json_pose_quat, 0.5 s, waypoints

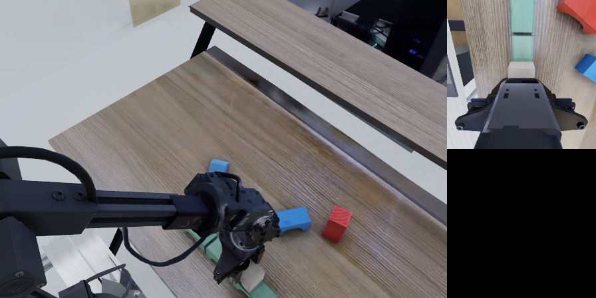R 198 -54 57, -3 1 -100, 100 -2 -3, 30. Camera 38 -180 589, 43 43 -79, 71 -70 0
{"arm": {"position": [0.198, -0.054, 0.057], "rotation": [0.012, -0.715, -0.699, 0.008], "gripper": 0.030}}

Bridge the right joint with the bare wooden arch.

{"arm": {"position": [0.198, -0.054, 0.052], "rotation": [0.003, -0.721, -0.693, 0.000], "gripper": 0.000}}
